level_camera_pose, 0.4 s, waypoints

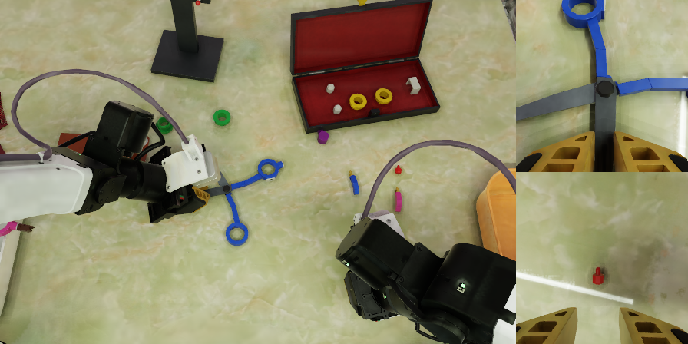R 186 651 130, -6 96 26, 97 -1 25, 27. L -67 692 284, 69 71 16, 23 -1 -97, 12. Camera 707, 3 91 42, 100 -4 0
R546663282494596526597499525027 L483673321569571516523499403012

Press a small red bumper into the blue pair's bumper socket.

R545672284494596526597499525028 L483673321569571516523499403000
